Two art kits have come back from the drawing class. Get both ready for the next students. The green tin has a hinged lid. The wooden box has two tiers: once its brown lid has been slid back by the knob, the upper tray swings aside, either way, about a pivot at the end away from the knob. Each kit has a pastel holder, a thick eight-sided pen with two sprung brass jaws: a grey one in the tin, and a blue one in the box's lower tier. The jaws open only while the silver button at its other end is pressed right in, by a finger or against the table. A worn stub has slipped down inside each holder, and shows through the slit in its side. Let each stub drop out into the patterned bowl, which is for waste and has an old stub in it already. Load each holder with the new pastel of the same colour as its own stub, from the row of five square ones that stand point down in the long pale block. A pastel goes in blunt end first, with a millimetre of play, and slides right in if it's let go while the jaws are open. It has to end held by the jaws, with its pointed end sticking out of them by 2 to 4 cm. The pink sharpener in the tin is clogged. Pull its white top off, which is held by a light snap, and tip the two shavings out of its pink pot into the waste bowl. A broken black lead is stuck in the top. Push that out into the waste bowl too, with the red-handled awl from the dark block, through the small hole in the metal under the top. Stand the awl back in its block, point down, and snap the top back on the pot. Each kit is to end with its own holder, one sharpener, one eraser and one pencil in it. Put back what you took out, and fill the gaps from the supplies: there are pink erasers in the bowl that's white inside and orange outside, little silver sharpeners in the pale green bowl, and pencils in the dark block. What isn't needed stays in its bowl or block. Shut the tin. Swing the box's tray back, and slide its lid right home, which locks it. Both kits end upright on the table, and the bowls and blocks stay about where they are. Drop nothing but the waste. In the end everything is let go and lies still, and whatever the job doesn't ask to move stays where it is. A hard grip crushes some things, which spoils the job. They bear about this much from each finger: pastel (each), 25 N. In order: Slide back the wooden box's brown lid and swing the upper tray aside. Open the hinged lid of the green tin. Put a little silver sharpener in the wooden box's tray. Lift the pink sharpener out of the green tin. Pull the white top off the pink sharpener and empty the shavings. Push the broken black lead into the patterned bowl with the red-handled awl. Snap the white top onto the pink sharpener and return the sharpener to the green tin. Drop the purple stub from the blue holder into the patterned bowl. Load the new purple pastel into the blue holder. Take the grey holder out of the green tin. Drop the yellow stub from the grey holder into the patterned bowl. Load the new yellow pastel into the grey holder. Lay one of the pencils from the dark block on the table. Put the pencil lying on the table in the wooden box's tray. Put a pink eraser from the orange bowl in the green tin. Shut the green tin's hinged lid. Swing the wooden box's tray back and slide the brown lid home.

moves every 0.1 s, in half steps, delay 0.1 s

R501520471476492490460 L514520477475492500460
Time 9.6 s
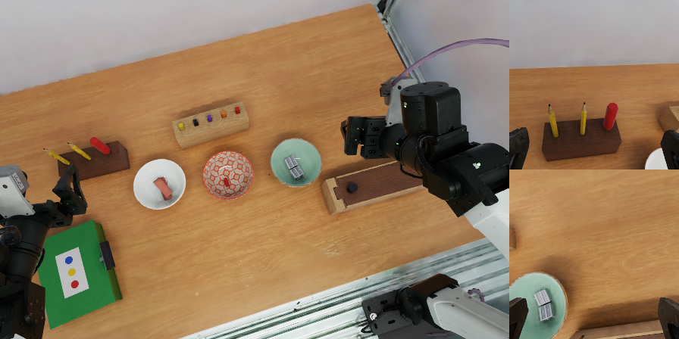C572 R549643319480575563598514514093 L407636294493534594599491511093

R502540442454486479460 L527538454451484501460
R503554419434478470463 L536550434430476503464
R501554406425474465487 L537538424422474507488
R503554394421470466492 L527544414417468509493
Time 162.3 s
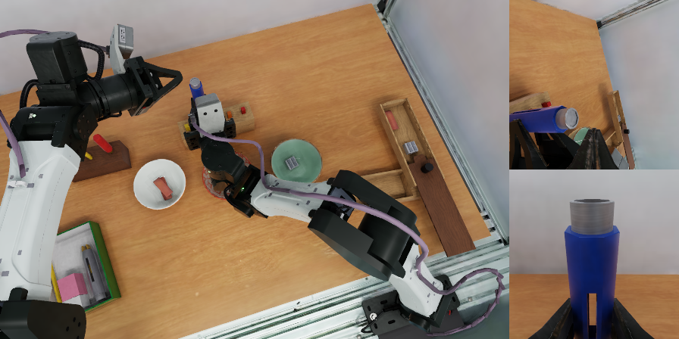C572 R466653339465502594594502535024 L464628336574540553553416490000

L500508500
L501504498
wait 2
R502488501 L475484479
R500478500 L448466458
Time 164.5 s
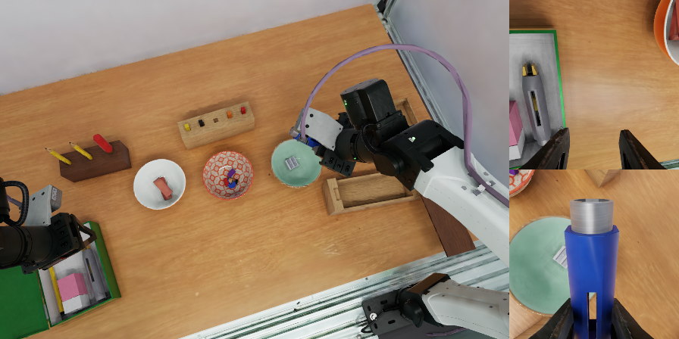C572 R532657312465588532531479593024 L416661262523597510587475542036

R639532412459430437490 L466536441483502522500
R647546415458432436490 L474526462490502518500
R619544435468446448490 L480510479498502514500
R586540454479458462490 L484504484499502510500
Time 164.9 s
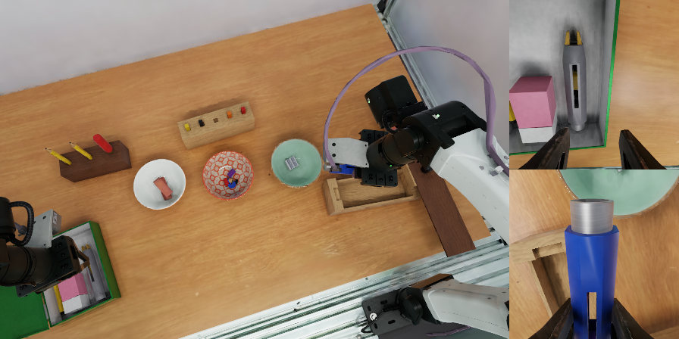C572 R553662300488599505499495600024 L412667252515599499589487544036

R553532467485470476490 L489498488499500508500
R534524479490478484490 L491496489499500508500
R521510492495486490490 L494496487500500506500
R514502496498492493490 L494496487500500506500
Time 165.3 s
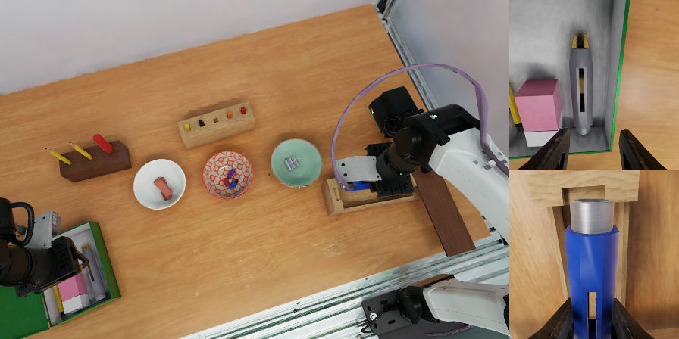C572 R561668295499600496485504599024 L411668252513599499589489544036

R511498499499496496490 L495496490
R509498499 L496496492
R506498500 L497500495
R506498500 L501502496
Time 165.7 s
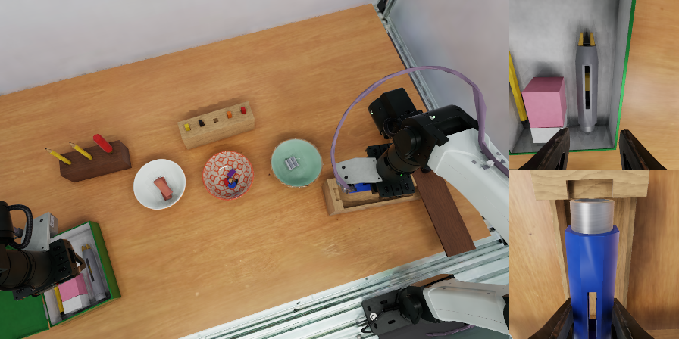C572 R562668295501600496483505598024 L410667251510599500589491544036

R506496500
R504496499
R503496499
hold
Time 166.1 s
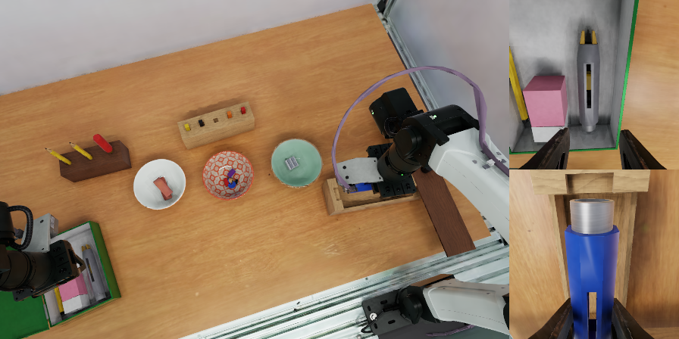C572 R563668295502600496482505598024 L410667251510599499590491544036

hold
hold
R499496504
R499498504
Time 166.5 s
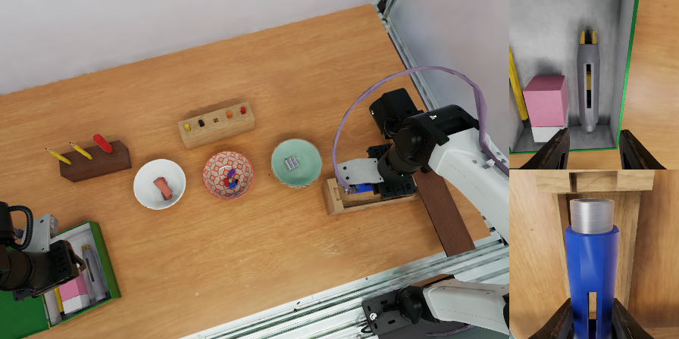C572 R563668295502600495482505598024 L410667251510599499590491544036

R499498504
R499498504
R502510507501496504490 L494522504
R503522509498494506490 L487544508
R504528508498494506490 L489554509
R498532506498496506490 L489554509
R494530500499496504490 L493552510
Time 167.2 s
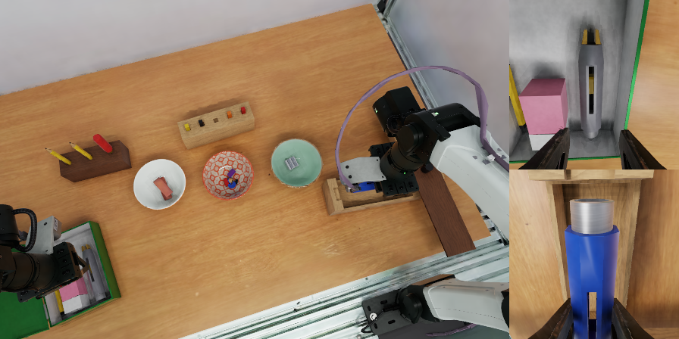C572 R564670296502600494481506598024 L410672250510599499589491544036

R493530496 L494548511
R493542496 L494558511
R496554494 L497568510
R496548494 L497558510
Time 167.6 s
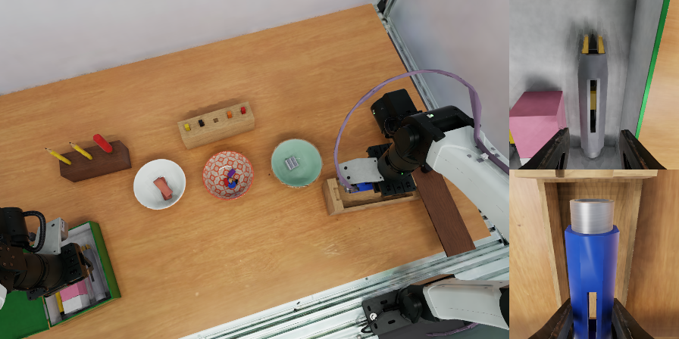C572 R564673297502600494480506598024 L410678250510599499590491544036

R494548498 L497546510
R491544501 L496532511
R492542499 L498526508
R493542496 L501526503
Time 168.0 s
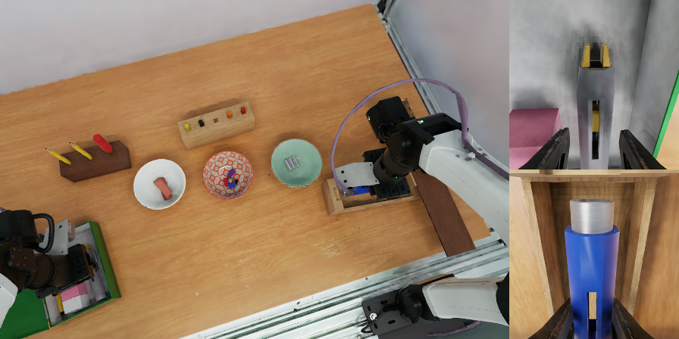C572 R565679296502600494480507598024 L409683251510600500590491544036

R495536496 L502526501
R496534494 L503526499
R496530492 L503524499
R495530490 L502520501
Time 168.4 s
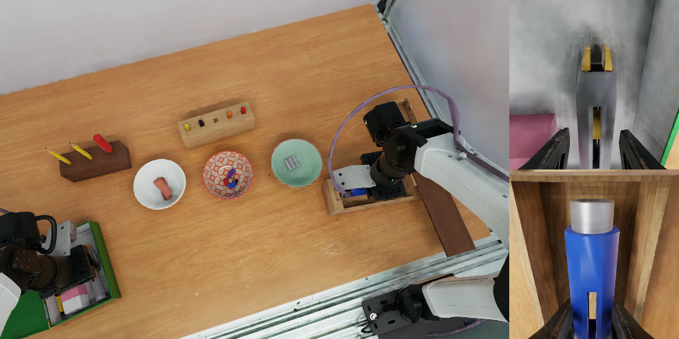C572 R564683296502600494480506598024 L409685250510600500590491543036

R495528490 L502518501
R495530488 L502516501
R497524489 L502516501
R497520491 L503516499
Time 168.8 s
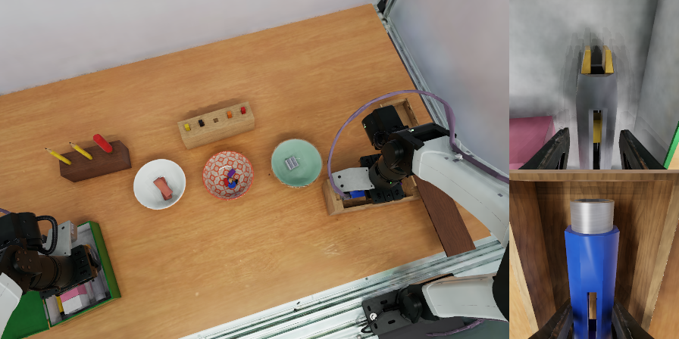C572 R565685296502600494480506598024 L409686251509600501590491543036

R496514492 L503514499
R494514492 L502508501
R495514490
R497514489
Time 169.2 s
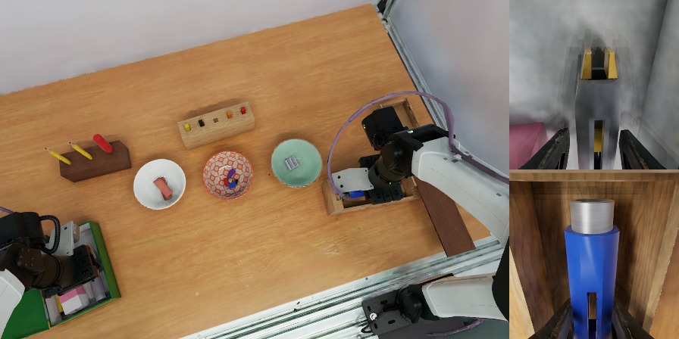C572 R565686296502600495480505598024 L410688250510599499590491544036

R497510491
R496506494
R496502499
hold
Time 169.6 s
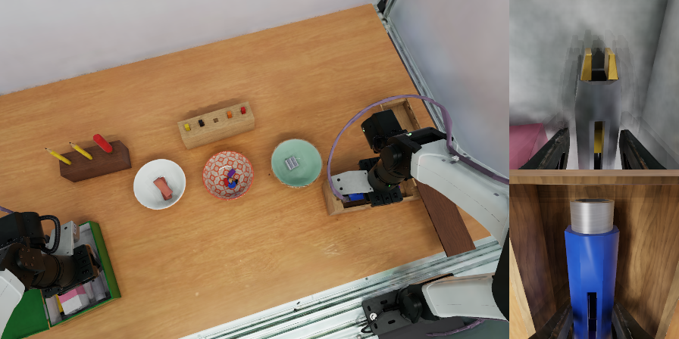C572 R564687295501600494480506598024 L409688250510599499590491544036

hold
hold
hold
L500498500500500500478
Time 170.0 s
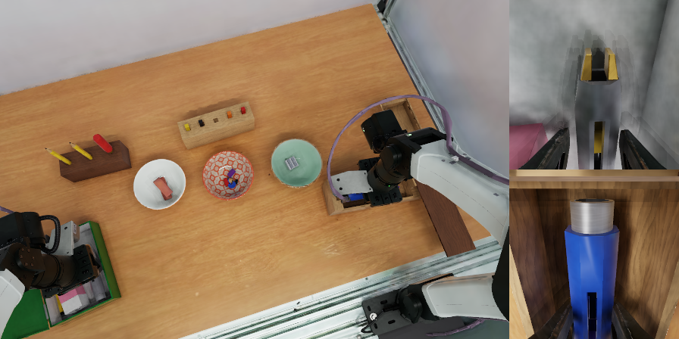C572 R564687295501600494480506598024 L409688250510599499590491544036

L500498500500500500478
L500498500500500500485
L499498502502500501491
L499498502502500501491
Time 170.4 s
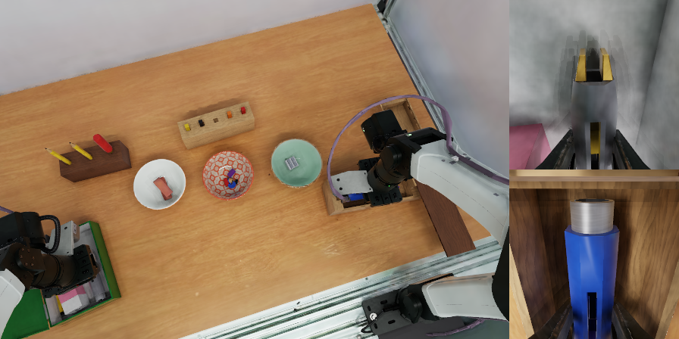C572 R564687295500600494479506598024 L409688250510599499590491544024

L499498502502500501491
L500484500
L500470500
L499440502
L499410502
L515384507502492501490
L532374504497484501490
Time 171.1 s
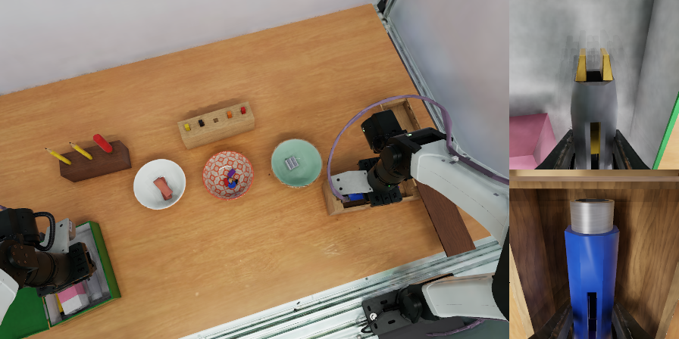C572 R564687295500600494479506598024 L409682252510600500589491544024

L578388504492462499490
L616402504485442500490
L643436506483420501490
L646460509482404505490
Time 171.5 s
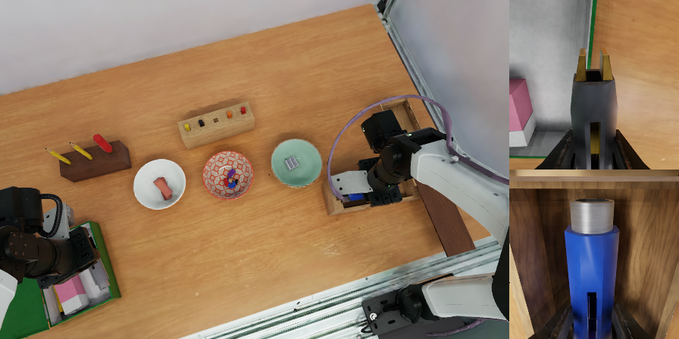C572 R564687295500600494479506598024 L421667257510600501584491554024

L637500512487394508490
L627528518490390511490
L607568522492396512490
L593592530498404514490
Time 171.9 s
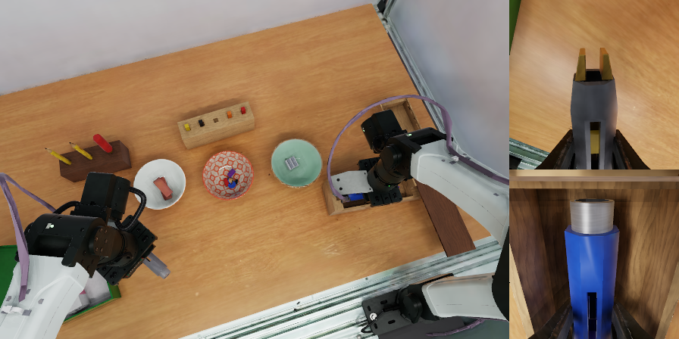C572 R564687295500600494479506598024 L446667258508600496558498582024

L554602528503428511490
L523600520505450510490
L500572519508470507490
L492548518509482505490
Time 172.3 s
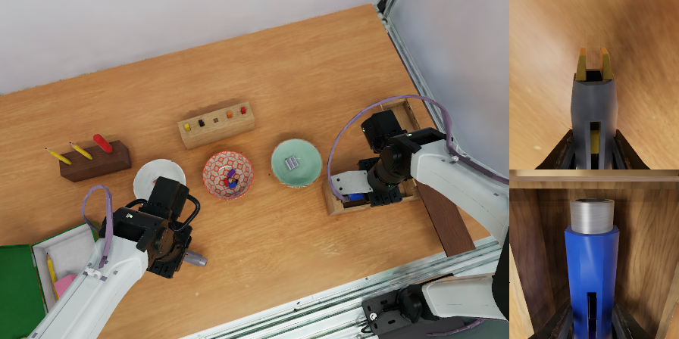C572 R564687295500600494479506598024 L457683259505600494531504595024

L494526519509490505490
L492520512507494504490
L490514505503496505490
L489510501500498506490
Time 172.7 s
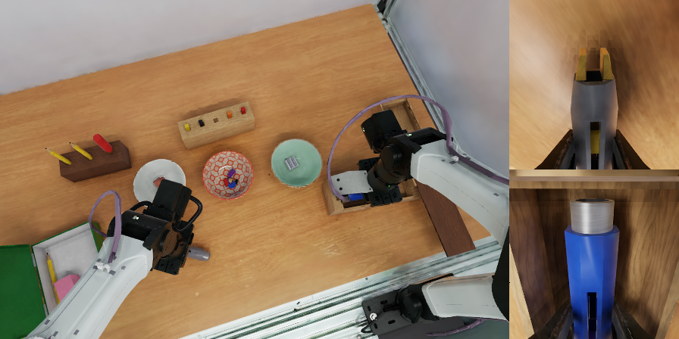C572 R564687295500600494479506598024 L458687262506600499526500597024

L490506499500498506490
L488504498500498506490
L488502498500498506490
L489502496500498506490
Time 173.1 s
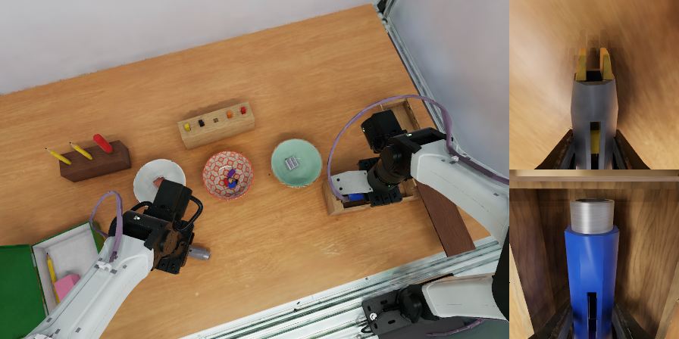C572 R564687295500600494479506598024 L458688262506600499526500597024

L490502497
L493502496
L494500498
hold
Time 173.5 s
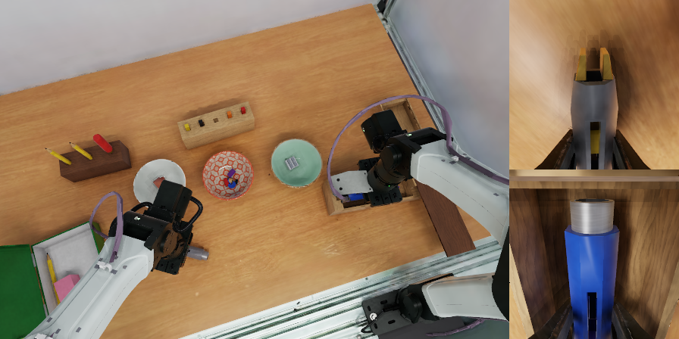C572 R564687295501600494479506598024 L457688262503600499525500597024

hold
hold
hold
L500500500500500500517
L501500498500500500517
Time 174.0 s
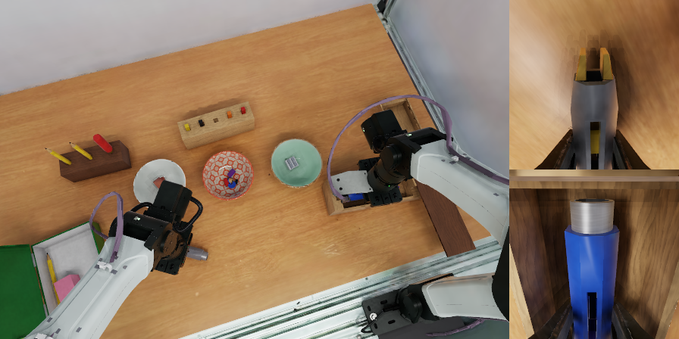C572 R564687295501600494479506598024 L456688262503600499525500597025

L501500498500500500514
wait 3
L502496501
L500492500
L500460500
L500426500
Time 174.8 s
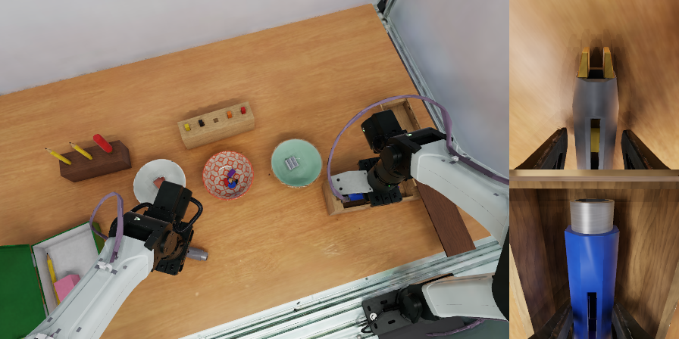C572 R564687295501600494479506598024 L456688262503600499525501597039

L501418503500522500500
L503418505503544499500
L501446498498572499500
L499468489496592501500
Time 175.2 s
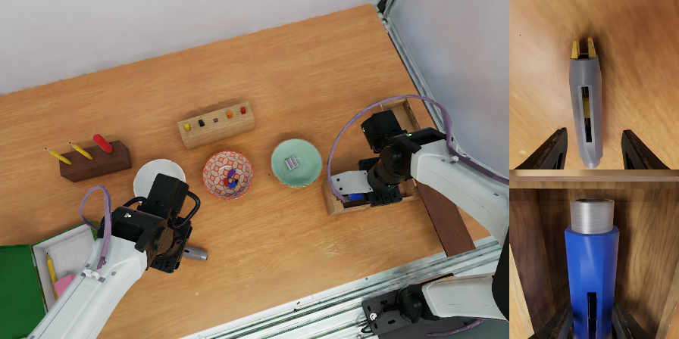C572 R564687295501600494479506598024 L457679263503600500533499594039

L500476494496606501500
L501476498498612499500
L503476503501614498500
L504476506503616497500
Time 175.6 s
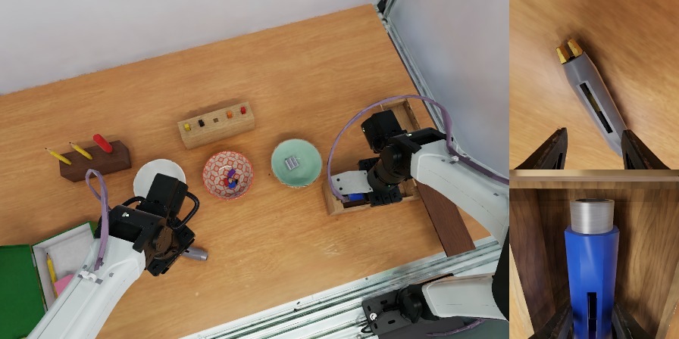C572 R564687295501600494479506598024 L456678261502600495570502571039

L504474508503618497500
L504474508503618497500
L506472508503618497500
L505470510503618497500
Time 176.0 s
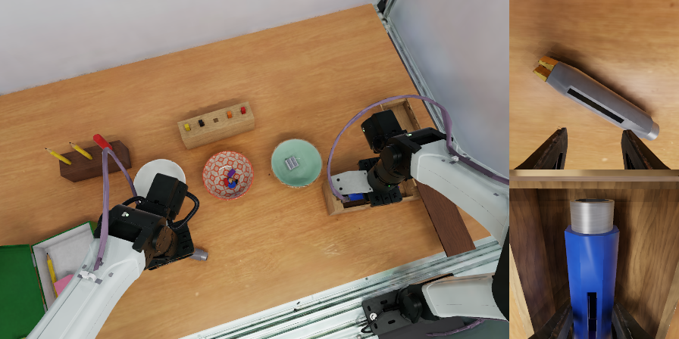C572 R564687295501600494479506598024 L455678261500600493596502528039

L505470510504618495500
L505470510504618495500
L506472508504618495500
L506472508504618495500
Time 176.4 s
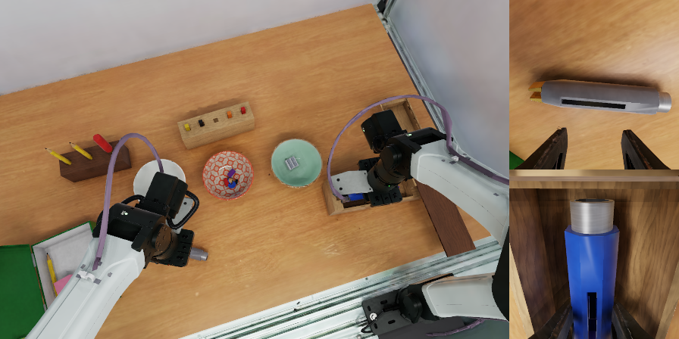C572 R564687295501600494479506598024 L455677262498600492597500477039

L508470509504618495500
L508470509506618496500
L508470509506618496500
L508470509504618495500
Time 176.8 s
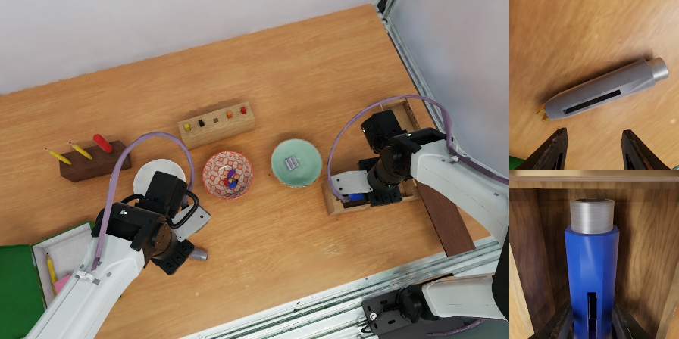C572 R564687295501600494479506598024 L455676263496600493573498432039

L508470509504620495500
L508472509504620495500
L508474507502620494500
L509474505502618494500
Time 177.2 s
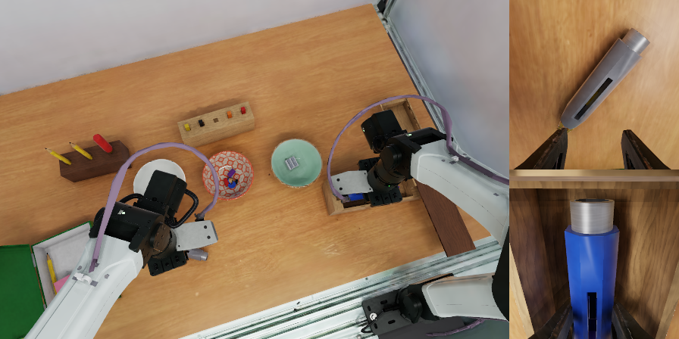C572 R564687295501600494479506598024 L455675263494600495529497404039

L509482505504596495500
L511494506504574495500
L509498505504552495500
L509502505504536495500
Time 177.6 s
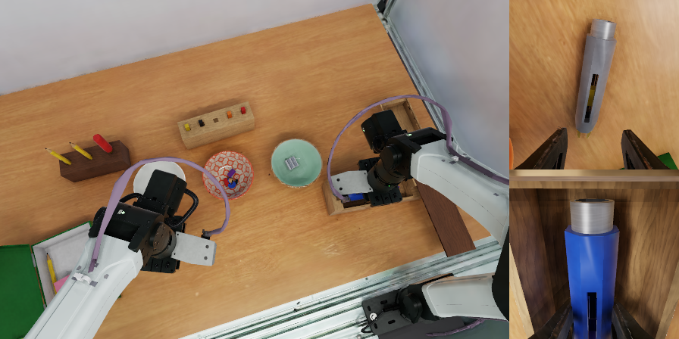C572 R564687295501600494479506598024 L456674264493600497489496401039

L507500504504524495500
L509498505504516495500
L509496505504512495500
L509496505504510495500
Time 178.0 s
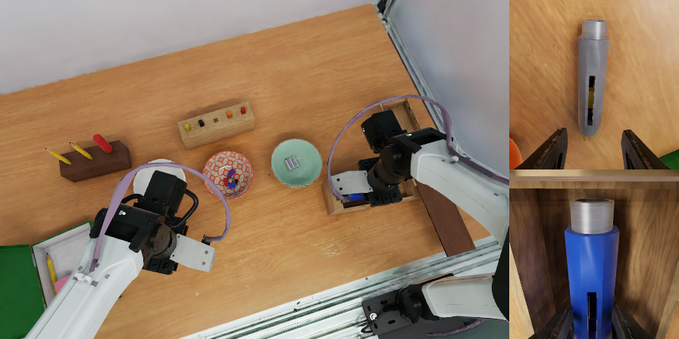C572 R564687295501600494479506598024 L456675264493600498480496402039

L510496503502508494500
L508494502502508494500
L508494502501506496500
L508494502501504496500
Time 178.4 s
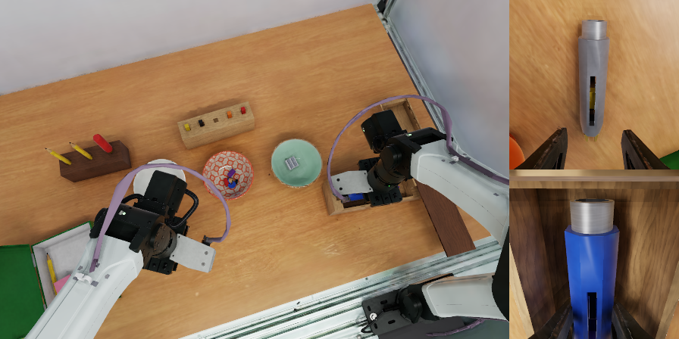C572 R564687295501600494479506598024 L456675264493600498477497403039

L508496502
L506496502
L506496502
L503496503
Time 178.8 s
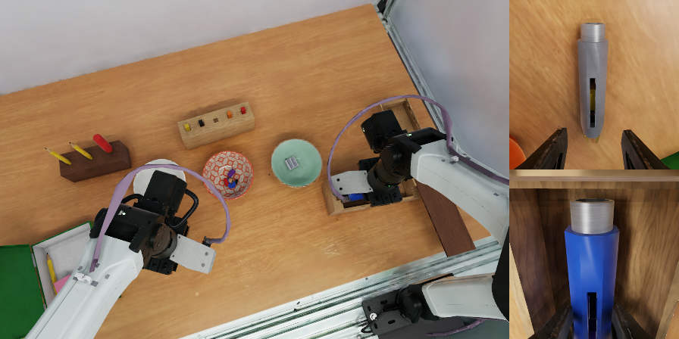C572 R564687295501600494479506598024 L457675264494600498476497403039

L501496503
hold
hold
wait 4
L502516507500500500506
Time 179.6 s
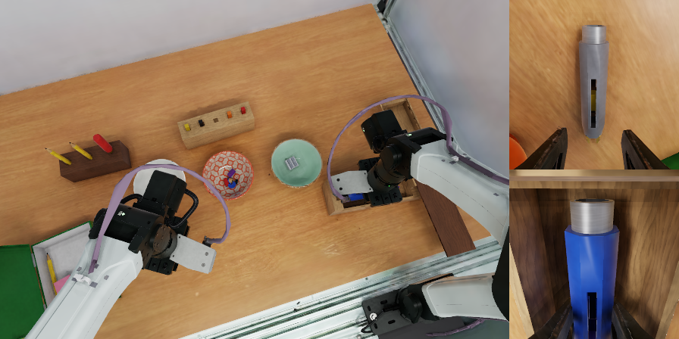C572 R564687295501600494479506598024 L457675264495600498476497403039

L501534509500502500506
L501550509
L501560504
L498562493493502502500
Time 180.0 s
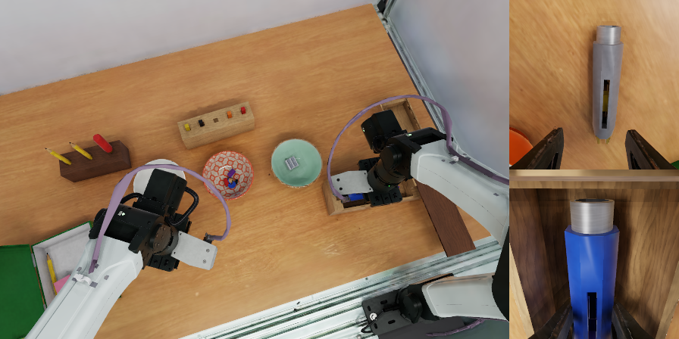C572 R564687295501600494479506598024 L458676266496600502476501403045

L497560491493502502500
L497554489493502502500
L497552489493502502500
L498550487493502502500
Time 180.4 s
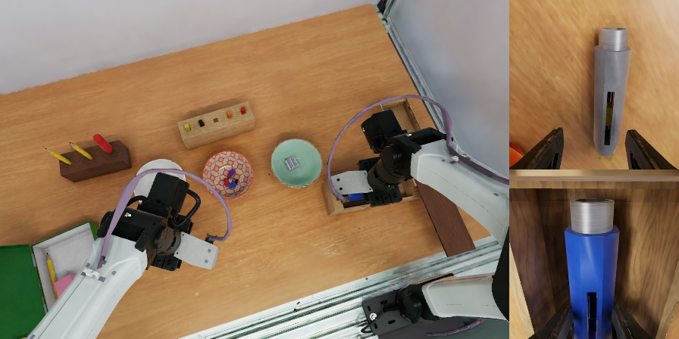C572 R564687295501600494479506598024 L458680267496600503476502403045

L495548484491502501500
L495548482491502503500
L493548481491502503500
L495544482491502503500
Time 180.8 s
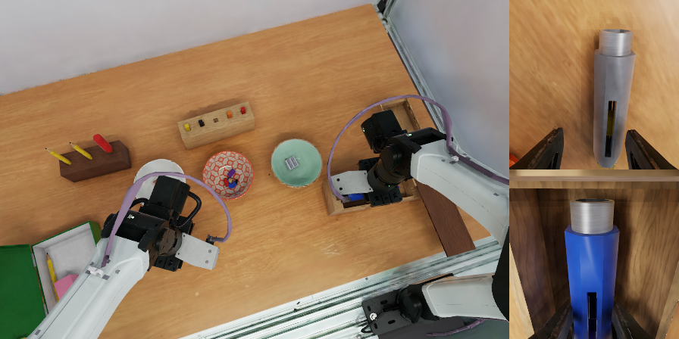C572 R564687295501600494479506598024 L458683267497600503476502403045

L493540481491500503500
L495534484491502503500
L495532484491500503500
L493532481491500503500
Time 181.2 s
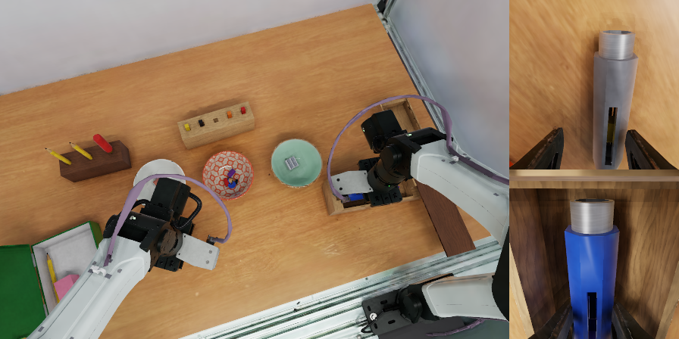C572 R564687295501600494479506598024 L458684267497600503476503403045

L493532481491502503500
L495526484491500503500
L497514491
L499504497
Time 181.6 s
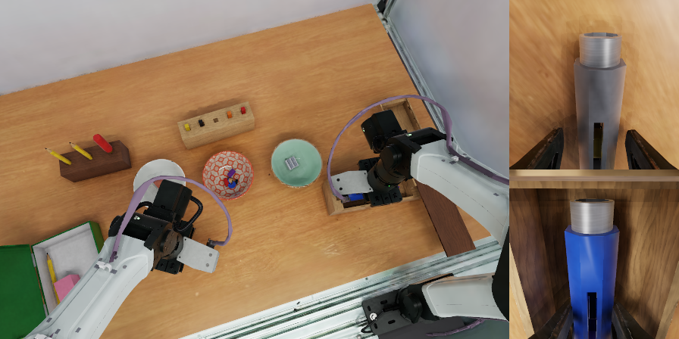C572 R564687295501600494479506598024 L457688264495600499476498403045

hold
hold
R500500500500500500514 L498498499500500500469
R500500500500500500510 L498498499500500500469
